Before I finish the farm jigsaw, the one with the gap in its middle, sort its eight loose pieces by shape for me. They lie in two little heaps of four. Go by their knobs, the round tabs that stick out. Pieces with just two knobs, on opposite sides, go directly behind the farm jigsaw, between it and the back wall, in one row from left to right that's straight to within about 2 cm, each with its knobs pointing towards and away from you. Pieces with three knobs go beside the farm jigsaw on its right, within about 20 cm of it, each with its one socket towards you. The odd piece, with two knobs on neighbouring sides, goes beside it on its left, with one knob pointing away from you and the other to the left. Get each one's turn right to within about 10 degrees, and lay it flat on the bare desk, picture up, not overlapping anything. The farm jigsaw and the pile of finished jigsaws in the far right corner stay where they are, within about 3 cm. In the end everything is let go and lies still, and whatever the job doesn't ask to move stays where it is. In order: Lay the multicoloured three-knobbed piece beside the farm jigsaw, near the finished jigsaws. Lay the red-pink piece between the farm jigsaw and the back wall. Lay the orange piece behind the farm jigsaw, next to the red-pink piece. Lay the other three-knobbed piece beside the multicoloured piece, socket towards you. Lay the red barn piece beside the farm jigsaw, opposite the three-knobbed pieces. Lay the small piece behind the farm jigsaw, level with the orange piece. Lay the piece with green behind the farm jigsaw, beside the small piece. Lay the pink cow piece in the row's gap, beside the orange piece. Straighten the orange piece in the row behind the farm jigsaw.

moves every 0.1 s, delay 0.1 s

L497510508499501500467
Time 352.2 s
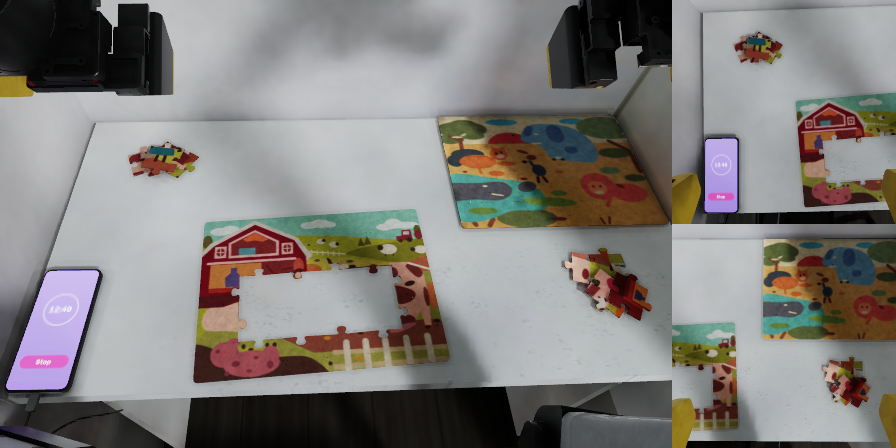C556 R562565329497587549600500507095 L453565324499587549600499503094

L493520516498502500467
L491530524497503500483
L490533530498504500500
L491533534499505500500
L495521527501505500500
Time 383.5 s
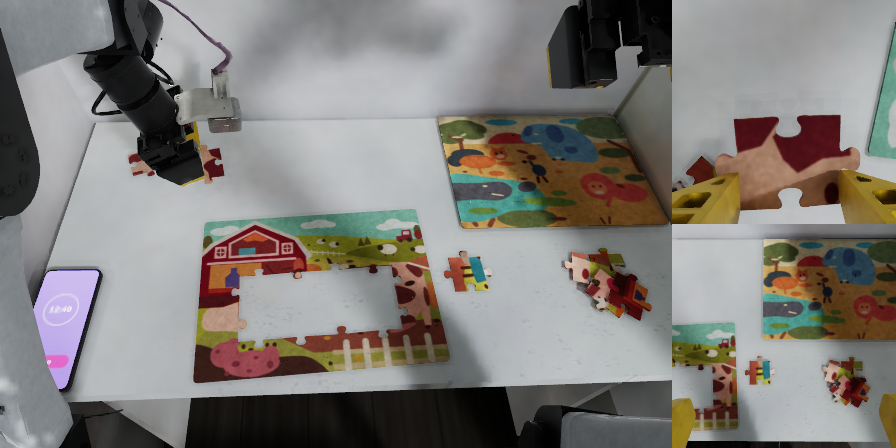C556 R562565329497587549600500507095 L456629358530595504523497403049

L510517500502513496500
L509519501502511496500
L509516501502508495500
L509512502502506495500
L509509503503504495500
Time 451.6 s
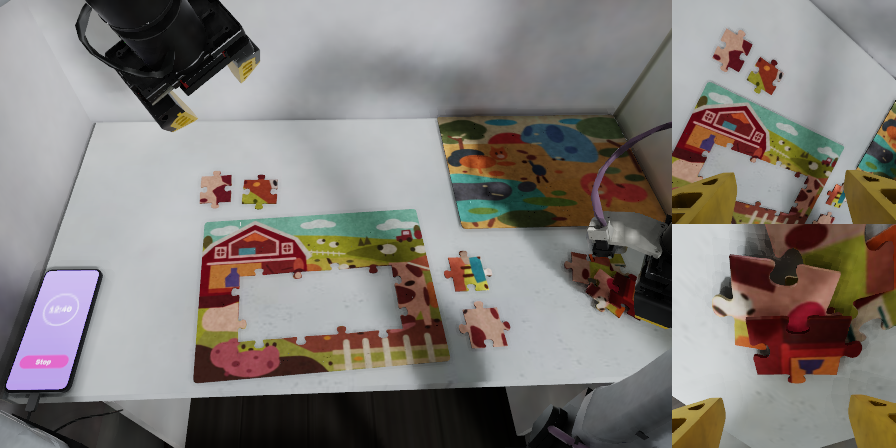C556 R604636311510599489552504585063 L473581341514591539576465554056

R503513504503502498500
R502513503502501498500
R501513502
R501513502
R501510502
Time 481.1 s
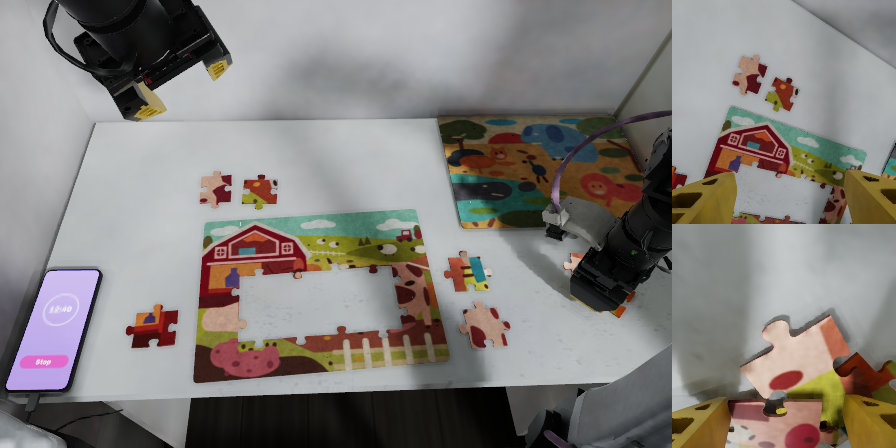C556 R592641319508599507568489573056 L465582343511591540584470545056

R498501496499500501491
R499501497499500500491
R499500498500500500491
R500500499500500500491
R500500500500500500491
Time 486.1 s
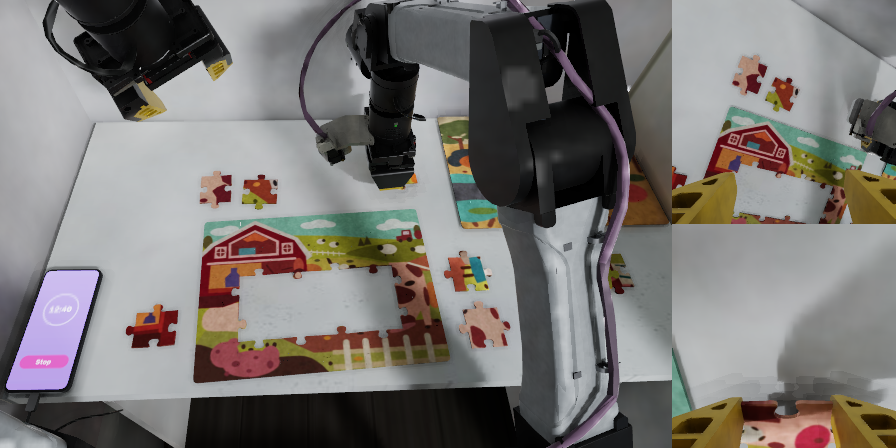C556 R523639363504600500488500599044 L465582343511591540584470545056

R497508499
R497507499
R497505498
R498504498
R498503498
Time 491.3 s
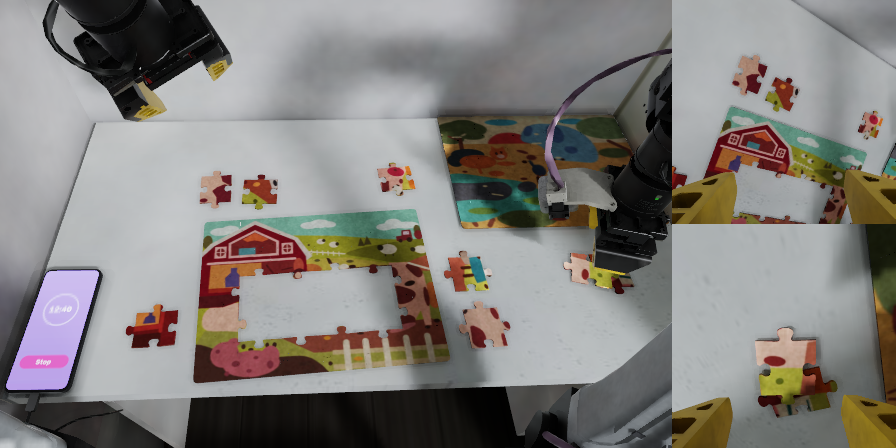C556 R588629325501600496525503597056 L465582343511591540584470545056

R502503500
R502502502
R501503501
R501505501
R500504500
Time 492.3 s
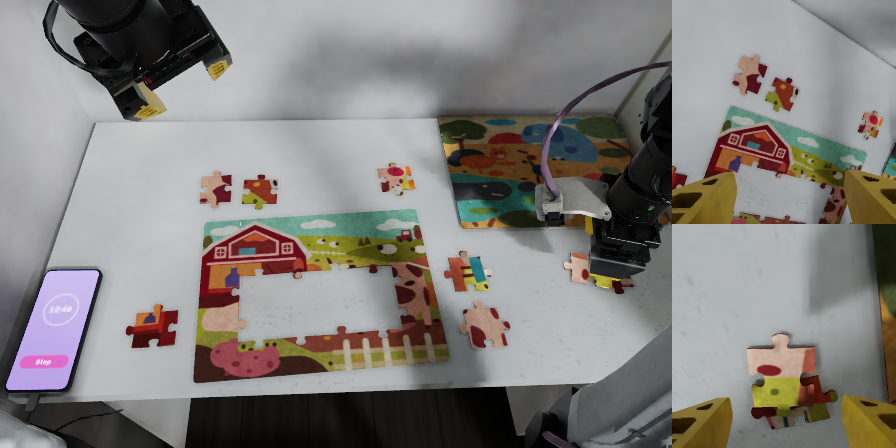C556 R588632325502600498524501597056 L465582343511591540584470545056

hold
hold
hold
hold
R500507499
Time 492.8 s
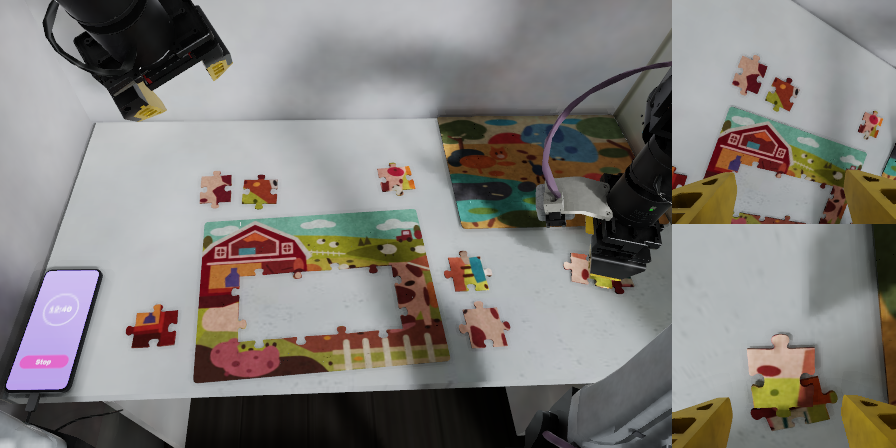C556 R588632325501600499524501597056 L465582343511591540584470545056

R500514498
R500519498
R501520500
R503515503
R503512505
R503510505
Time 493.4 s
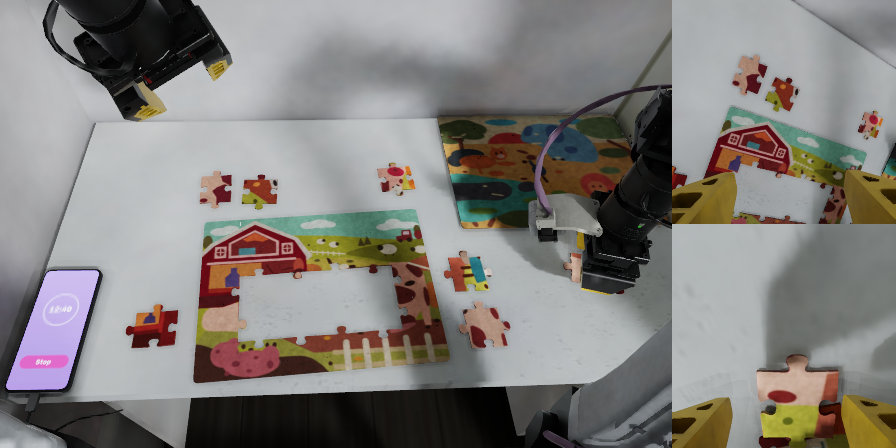C556 R588638323500600497524503597056 L465582343511591540584470545056

R502510505
R502510504
R502510504
R501508503
R501507503
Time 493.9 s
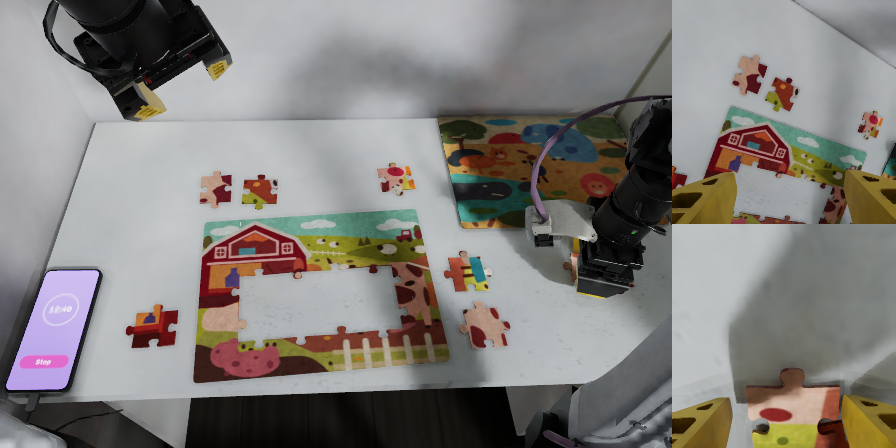C556 R588642324500600498524502597056 L465582343511591540584470545056

R501505503
R501505503
R501505503
R501505503
R501505502
R501505502
R501505502
R501505502
R501505502
R501505502
R501505502
R501505502
R501505502
R501505502
R501505501
R501503501501500500495
R501501501500500500495
R501501501500500500491
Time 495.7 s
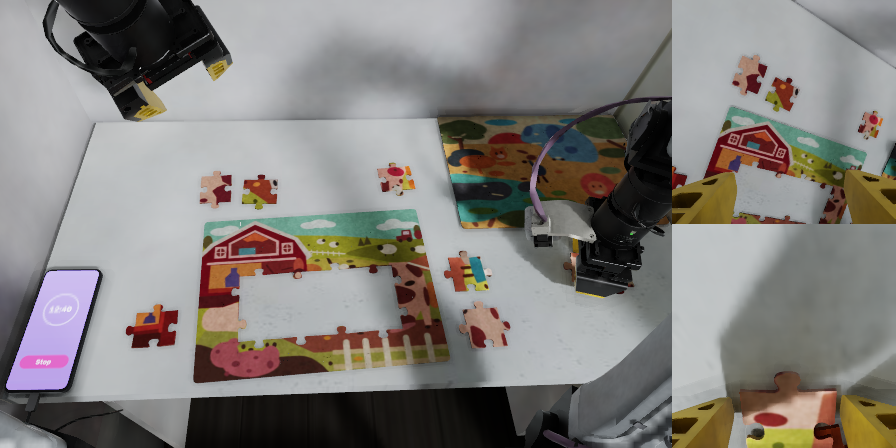C556 R588642325501600499524501597053 L465582343511591540584470545056

R500501499499500500491
R500501499499500500491
R500501499499500500491
R500501499499500500492
R500501499499500500495
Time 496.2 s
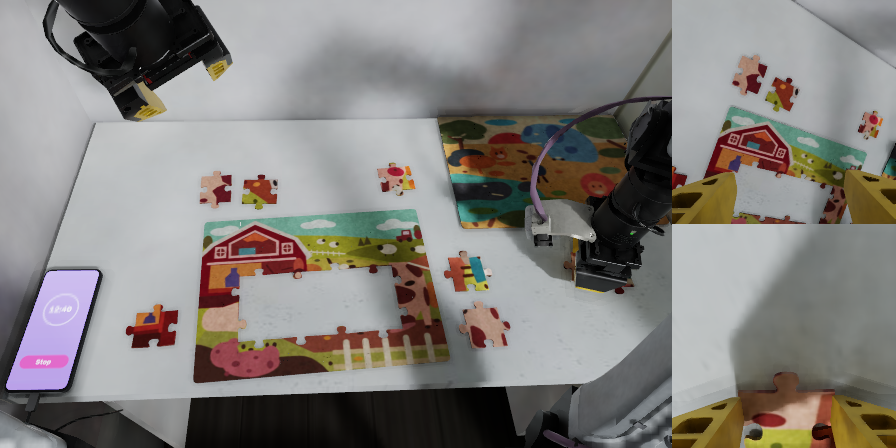C556 R588642325501600499524500597043 L465582343511591540584470545056

R500488499499500500495
R500475499499500500506
R496454501499505500500
R492434505501509500500
R480437511502514499500
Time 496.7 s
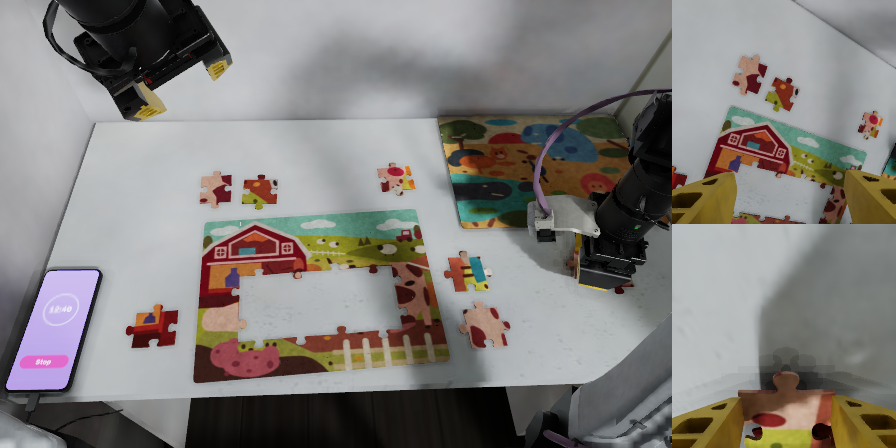C556 R589636326500600498526502596043 L465582343511591540584470545056

R466451512501518500500
R457469509498520502500
R456481509497522502500
R459484513499524501500
R459488518500525501500
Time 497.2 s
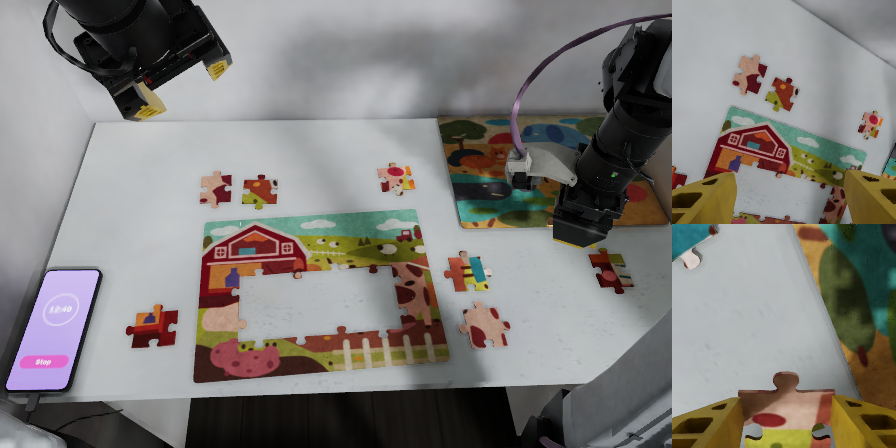C556 R574625333500600499542501591043 L465582343511591540584470545056

R472490513500520501500
R472491514501520501500
R469490515501521501500
R462490520502522501500
R470490516502517501500
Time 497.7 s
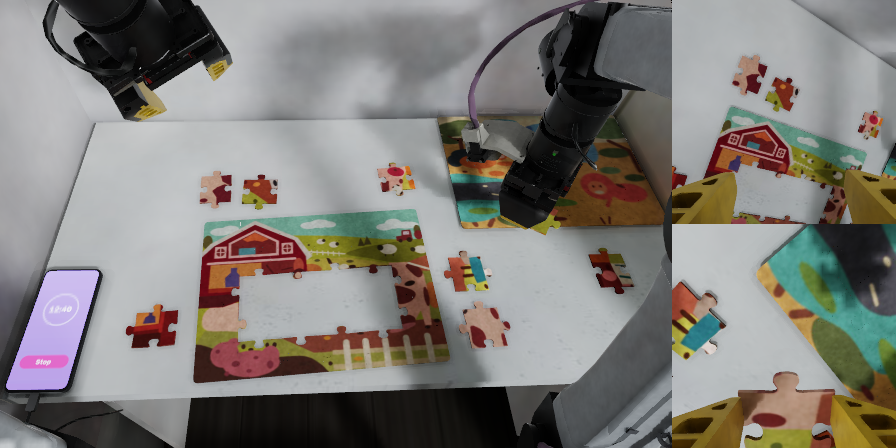C556 R563625338499600498558502582043 L465582343511591540584470545056

R470490516502518501500
R469490517502520501500
R462489523502522500500
R469490517502517500500
R470490516502518500500
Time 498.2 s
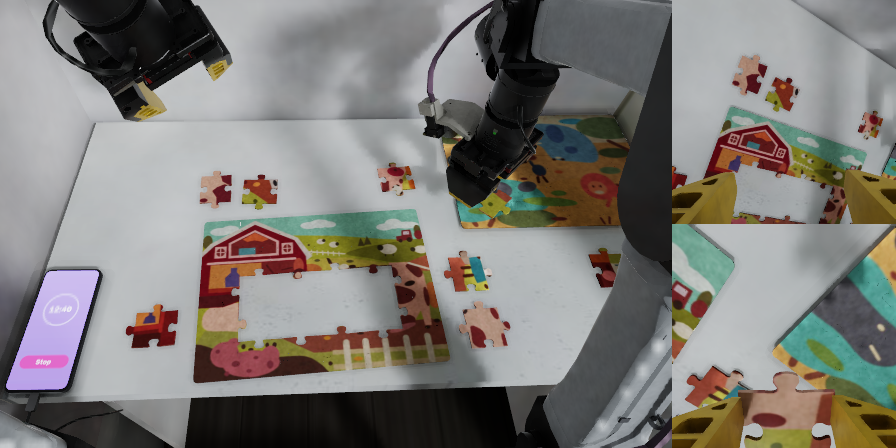C556 R547625346499600500572501569043 L465582343511591540584470545056

R469490515502519500500
R463490521502521500500
R471490516502516500500
R471490516502518500500
R470489515502519500500
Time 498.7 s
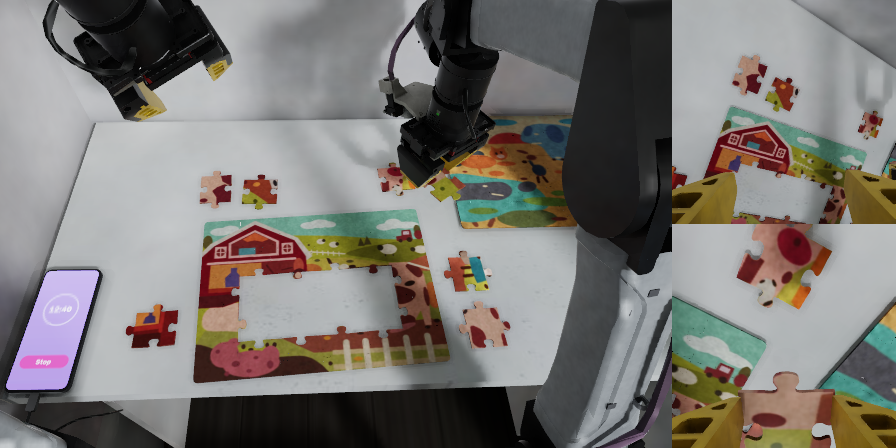C556 R535625352498600500583501556044 L465582343511591540584470545056

R463489521502521500500
R471490515502516500500
R470491514502517499500
R470491514501519499500
R464491521502521499500
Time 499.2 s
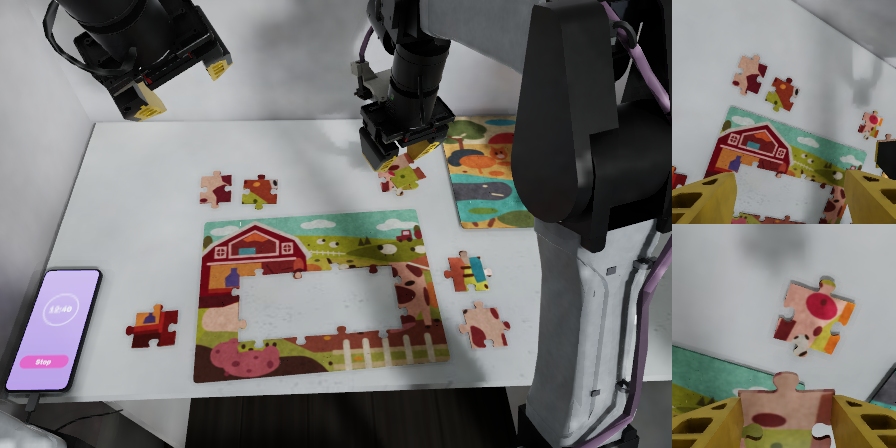C556 R524625358498600501591502542044 L465582343511591540584470545056

R473491515503517499500
R477501510502517499500
R481510508501519498500
R479516514502520498500
R484511513503516498500
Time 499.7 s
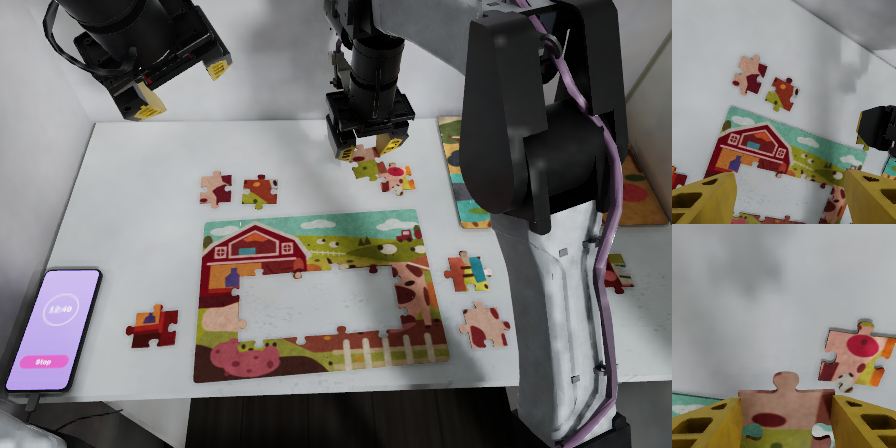C556 R512630364498600500598502522044 L465582343511591540584470545056

R488509510504512499500
R493505510506509500500
R496506511507508500500
R497510508505507499500
R498506507505505499500
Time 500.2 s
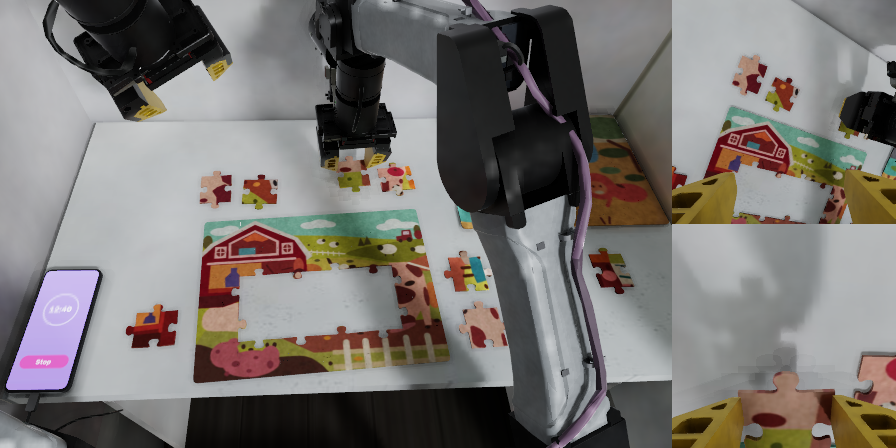C556 R509637364498600500599502512044 L465582343511591540584470545056

R499504509505504499500
R499504507504503498500
R499504507504502498500
R500504506504502498500
R500504505503502498500
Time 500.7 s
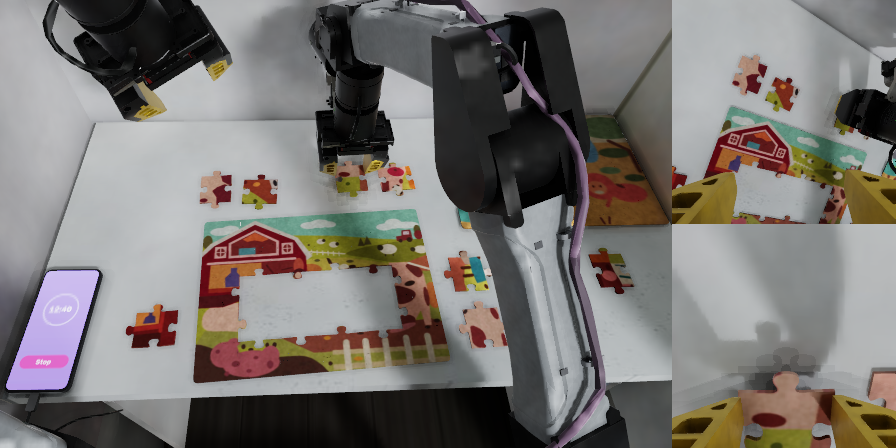C556 R509639365497600502599503511044 L465582343511591540584470545056

R500504505503502498500
R500503505504502498500
R500502505504502498500
R500499505503502498500
R500497505503502498500
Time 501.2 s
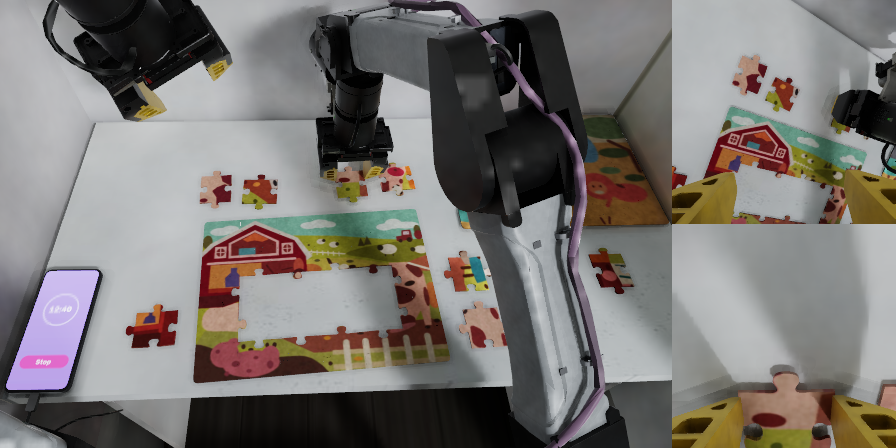C556 R509642365498600502599502511044 L465582343511591540584470545056

R500497505503502498500
R500497506504502498500
R500497506504502498500
R500497505504502498500
R500497505503502498500
R500497504503502498500
R500497504503502498500
R500497505503502498500
R500497505503502498500
R500497505503502498500
R500497505504502498500
R500497505504502498514
R500497505503501498513
R501497504502501498509
R502497503
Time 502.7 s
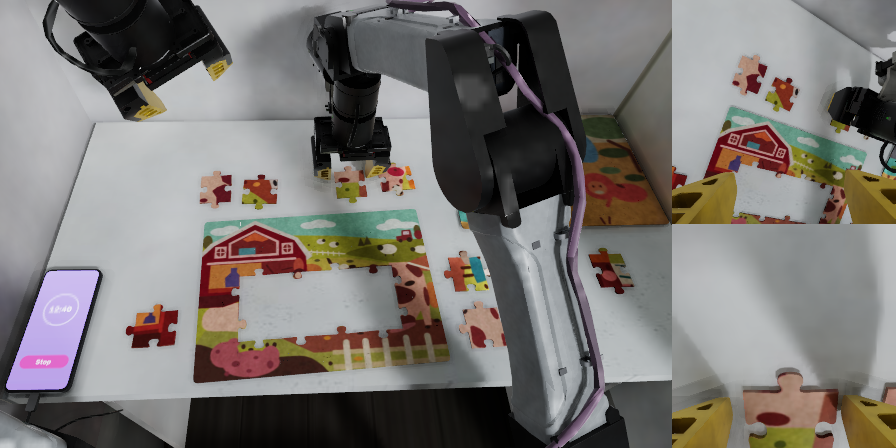C556 R508642365498600503599502510056 L465582343511591540584470545056

R501497503
R501497503
R501483503
R501470503
R510450499
R519436495
R532444486
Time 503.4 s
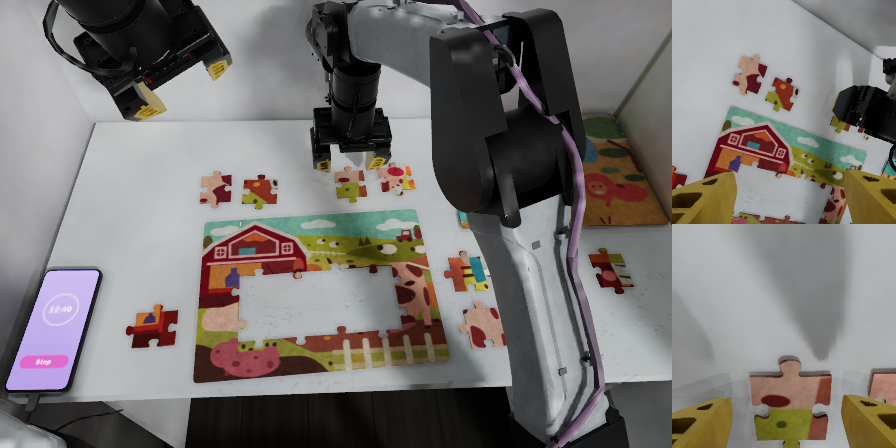C556 R509637365498600502600502510056 L465582343511591540584470545056

R542450485503502499500
R547461483504501500500
R535474487
R532481489503499499500
R531483491505498500500
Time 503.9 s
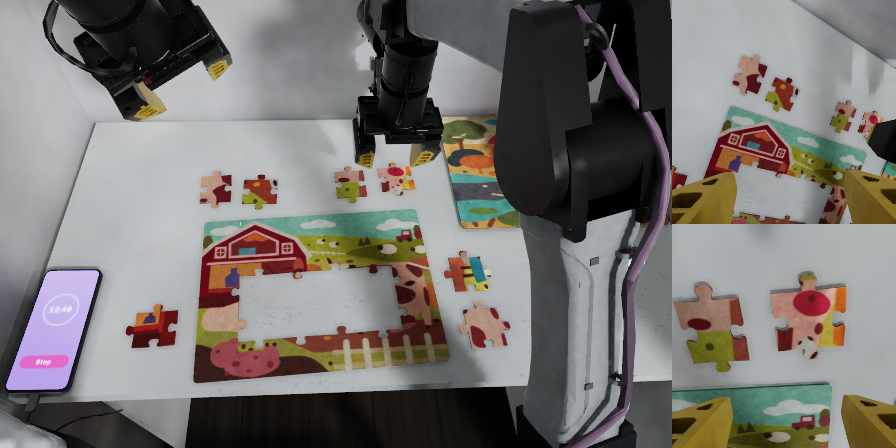C556 R525628358500600498600501505056 L465582343511591540584470545056

R537482487505498500500
R531479493506499501500
R531478496507499501500
R532480494507498501500
R538483488506498500500
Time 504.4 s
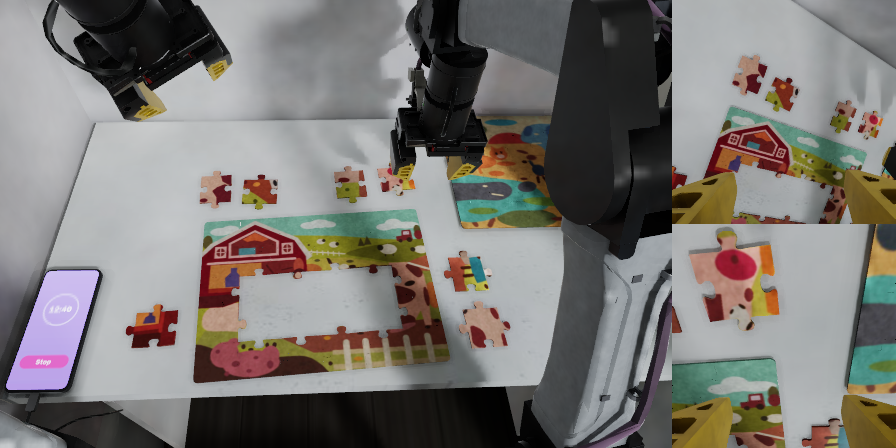C556 R537627352500600497600500504056 L465582343511591540584470545056

R531483492506498500500
R531482493507498500500
R532483493506497500500
R538484488505497500500
R531484492505498499500
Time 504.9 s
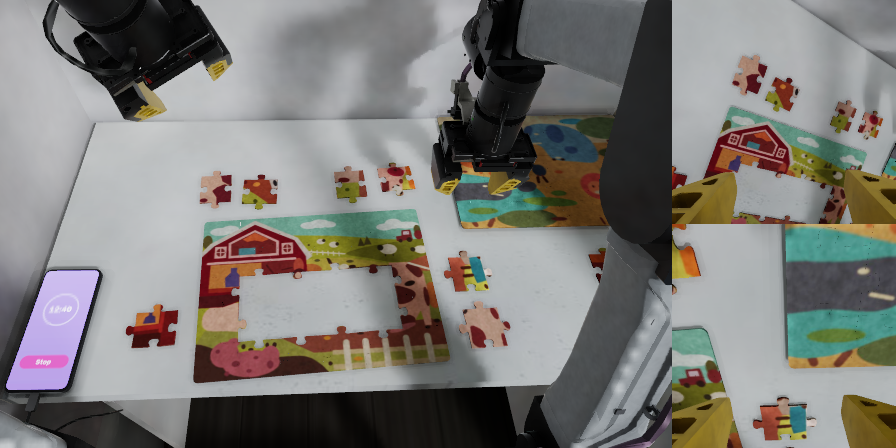C556 R551626346499600497600501503056 L465582343511591540584470545056

R531485491505498499500
R532485489505497499500
R538485486505497499500
R532485490505498499500
R531485490505497499500
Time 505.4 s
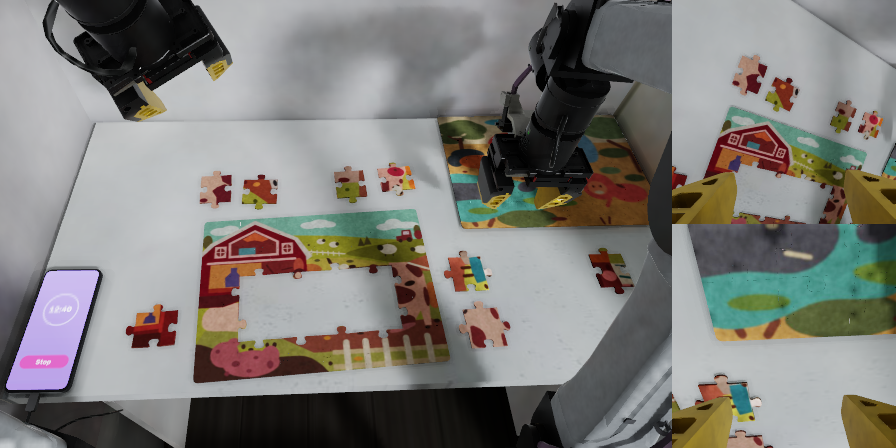C556 R565626339499600496600501500056 L465582343511591540584470545056

R532486489505496499500
R537487485504497499500
R532487489505498499500
R531487489505497498500
R532487488504496498500
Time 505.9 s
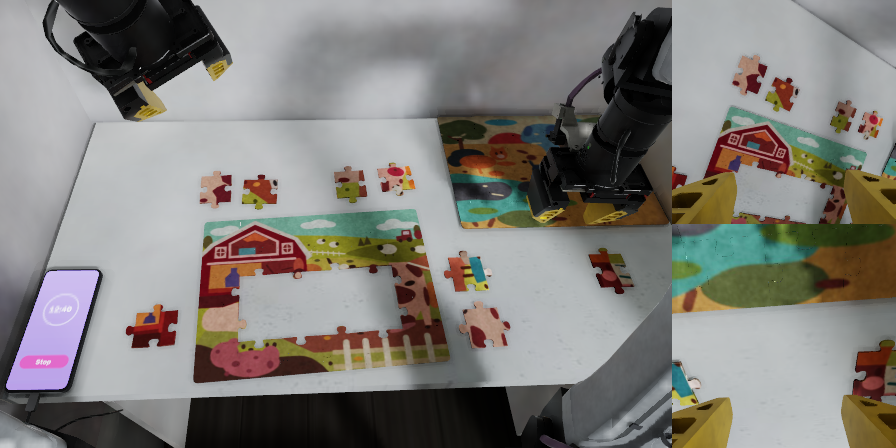C556 R580625333498600496600502499056 L465582343511591540584470545056

R537487485504496498500
R531487488504497498500
R529491489503497498500
R525495490503496498500
R526497490503496498500
